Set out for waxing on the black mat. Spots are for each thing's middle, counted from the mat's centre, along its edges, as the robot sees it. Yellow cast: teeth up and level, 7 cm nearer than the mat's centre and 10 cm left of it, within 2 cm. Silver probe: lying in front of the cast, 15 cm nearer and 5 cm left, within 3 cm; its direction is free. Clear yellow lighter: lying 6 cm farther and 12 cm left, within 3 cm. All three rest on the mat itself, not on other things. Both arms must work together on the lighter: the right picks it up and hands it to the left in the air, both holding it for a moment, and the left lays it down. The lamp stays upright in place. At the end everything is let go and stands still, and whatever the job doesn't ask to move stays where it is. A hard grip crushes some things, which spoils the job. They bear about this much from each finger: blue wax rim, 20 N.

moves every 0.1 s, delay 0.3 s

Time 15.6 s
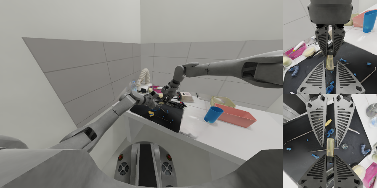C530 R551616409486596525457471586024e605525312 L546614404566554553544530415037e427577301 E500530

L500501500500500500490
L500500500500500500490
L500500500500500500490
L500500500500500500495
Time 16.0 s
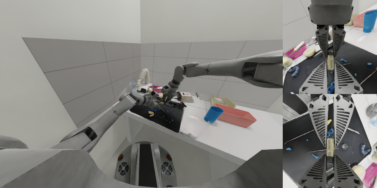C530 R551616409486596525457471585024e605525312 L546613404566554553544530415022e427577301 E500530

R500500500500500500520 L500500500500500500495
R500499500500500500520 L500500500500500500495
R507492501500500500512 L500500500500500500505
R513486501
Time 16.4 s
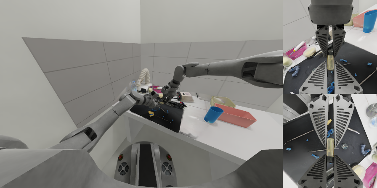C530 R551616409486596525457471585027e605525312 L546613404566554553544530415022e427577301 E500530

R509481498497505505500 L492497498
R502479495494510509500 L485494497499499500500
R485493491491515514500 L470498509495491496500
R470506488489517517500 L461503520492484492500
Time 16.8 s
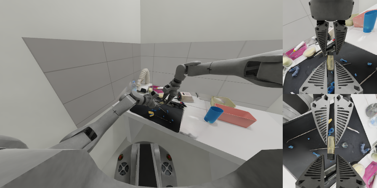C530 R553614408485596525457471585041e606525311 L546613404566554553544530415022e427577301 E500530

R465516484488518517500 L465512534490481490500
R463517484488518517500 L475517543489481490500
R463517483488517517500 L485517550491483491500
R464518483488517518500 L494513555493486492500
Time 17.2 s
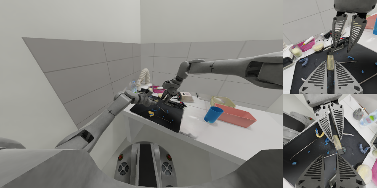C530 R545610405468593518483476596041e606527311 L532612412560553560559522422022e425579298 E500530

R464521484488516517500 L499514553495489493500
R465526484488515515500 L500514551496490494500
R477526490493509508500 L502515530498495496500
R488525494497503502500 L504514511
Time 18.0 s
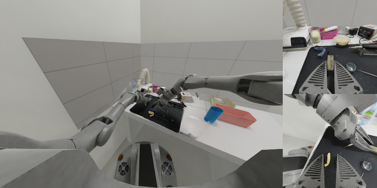C530 R521623398442580513523500597041e605540309 L524628444548555568581501442022e442573309 E500530

L502498500
L502498500
L502498500
L501498500
hold
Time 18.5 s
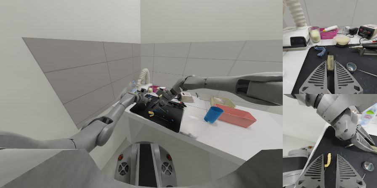C530 R520624398442580513523501597041e605541309 L524628444549555568581501442022e442573309 E500530

hold
hold
hold
R498505500500500500495 L500505500499499500507
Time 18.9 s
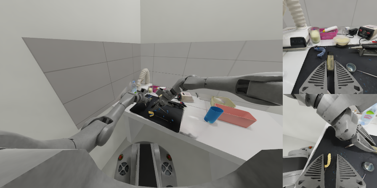C530 R520624398442580513523501597041e605541309 L524627444549554568581500442022e442573309 E500530

R495510500500500500495 L500510500
R493517499500500500494 L500512501
R492521500500500500494 L499511501
R494518499500500500494 L499508501
R496513499500500500494 L500507501
R499507499499499500494 L500504501
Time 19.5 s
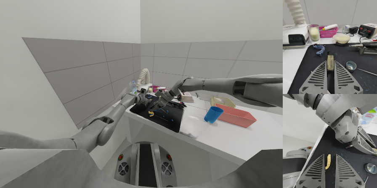C530 R518628398441580514524501597033e603543309 L525631444549555568581499442022e443572309 E500530

R501504499499499499495
R501502498500500499494 L499500501501500501519
R502502498500500499494 L499500501501500501519
R503502499500500499494 L498500501500500500511
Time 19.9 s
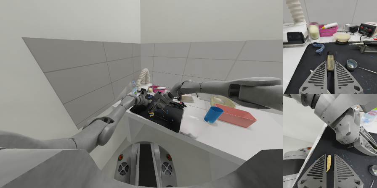C530 R516632399441579514524501597023e601545310 L525633444549555568581499442022e443572309 E500530

R502502499500500500494 L498501501
R502502499500500500495
R501501499500500500495
R500501499500499500495
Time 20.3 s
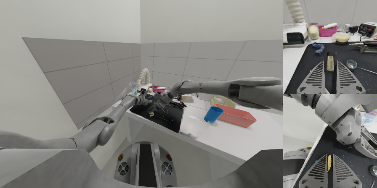C530 R516632399441579514524501597013e601546310 L525633444549555568581500442039e443572309 E500530

R500501499500499500495
R500501499500500500495
R500501499500500500495
R500501500500500500507
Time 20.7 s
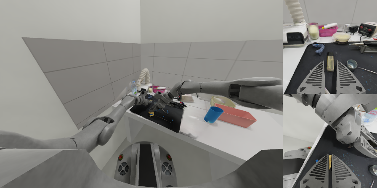C530 R516632399441579514524501597007e601546310 L525633444549555568581499442039e443572310 E500530

hold
hold
R501490499 L495490497
R501480499 L491481493
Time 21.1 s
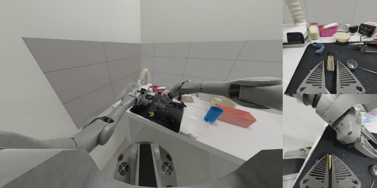C530 R516632398441579514523501597007e601545310 L525633444549555568581499442039e443572309 E500530

R500475509500510500500 L478469493500502501507
R498475518500519500500 L467460495499505501507
R498485522500525500500 L468465502500505500508
R498494523500528500500 L475474506500503500506
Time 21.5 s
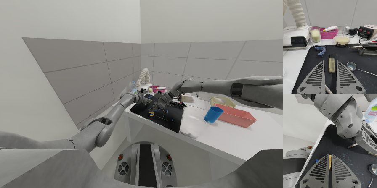C530 R517629398442580515526501597007e603544309 L522626443550554568581500441041e440573308 E500530

R498502519500528500500 L487488503
R498504518499527500500 L496495502
R496504517499527500500e479526504
R494503518499527500500e472529505 L502500499
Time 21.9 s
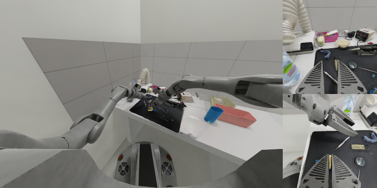C530 R517623409451579536560501580007e603544309 L512615444553555565577500437049e431570309 E500530

R494513513498527500500 L502501498
R494513516499526500500 L502501498
R492514512500516501500 L501501498
R491517504500507502500
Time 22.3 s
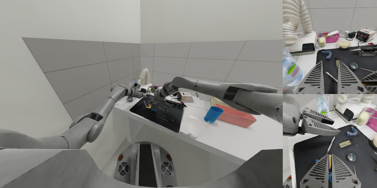C530 R517624419470580553587500549007e595553311 L511614444553555565577500437049e431569310 E500530

R497514502500503501500
R500509501
R500503501
hold
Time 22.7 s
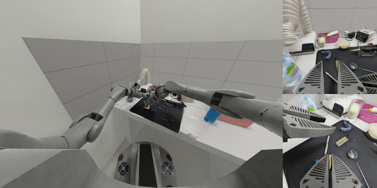C530 R516629422481580557595501531007e587559312 L511614444553555565577500436049e431569310 E500530

R499499501500500501514
R499499501500500501514
R499499501500500500510
hold
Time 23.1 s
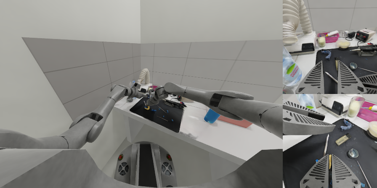C530 R516632423481580557595501530009e586560311 L511614444553555564577500436049e431569310 E500530

hold
hold
hold
R501491499
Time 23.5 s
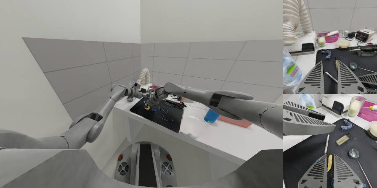C530 R515632423481580557595501530020e586560311 L511614444553555564577500436049e431569310 E500530

R501482497
R509474482498492499500
R517472468495485497500
R527483461493479495506
R528493459493476494506
R532501456492476493506e527478492
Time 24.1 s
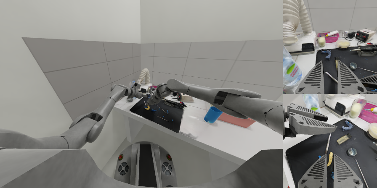C530 R517627416478582553593501537020e591556311 L511614444553555564577500436049e431569310 E500530

R531500455492475493500
R531506458493478494505
R529510462494482495500
R521512476497490497500
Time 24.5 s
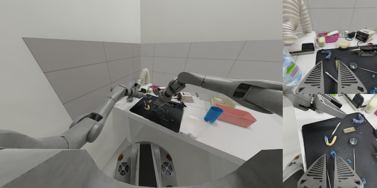C530 R525625401470588537577500563026e602548309 L511614444553555564577500436049e431569310 E500530

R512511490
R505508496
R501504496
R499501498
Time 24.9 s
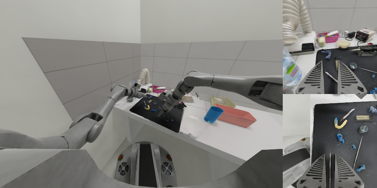C530 R537630385469593521559501581029e610542303 L511614444553555564577500436049e431569310 E500530

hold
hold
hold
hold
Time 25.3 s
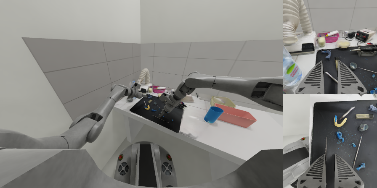C530 R538631385469593521559501581029e611543302 L511614444553555564577500436049e431569310 E500530

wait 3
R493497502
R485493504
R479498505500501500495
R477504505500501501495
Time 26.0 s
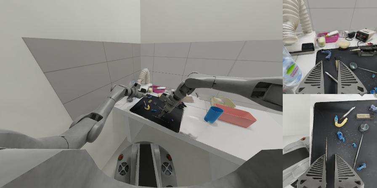C530 R538632384469593521558501581029e611543302 L511614444553555564577500436049e431569310 E500530

R491511498500500501492
R506514493500500500492
R511511494500500499492
R508508496e507496495
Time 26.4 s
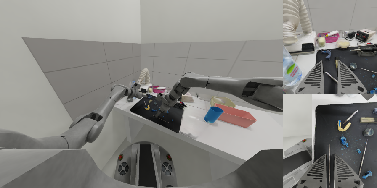C530 R530633385469593521558502581023e607544306 L511614444553555564577500436049e431569310 E500530

R506503496500500500494e508494495
R509501495500501500495
R508501496500501500495
R505501499500501500495
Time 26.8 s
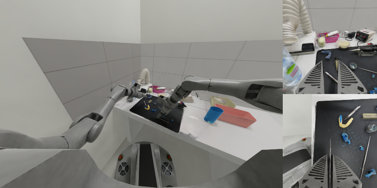C530 R532636383469593521558501581012e609545303 L511614444553555565577500436049e431569310 E500530

hold
hold
hold
R499492501500500499506
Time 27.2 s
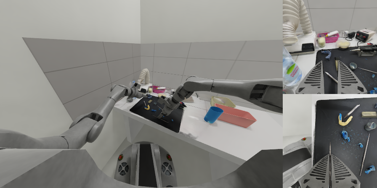C530 R534636382468592521559501581003e611544302 L511614444553555565577500436049e431569310 E500530

R497483502
R479480511500499500500
R461480521501497501500
R454487523501497500500
R454492522501497500500
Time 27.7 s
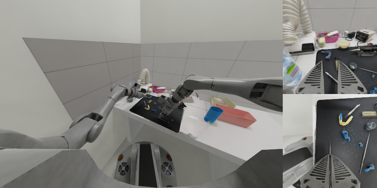C530 R533634382469593520559502581003e609543304 L511614444553555565577500436049e431569310 E500530

R459496519501497501500
R465498517500497501500
R477506511e479497512
R486511507
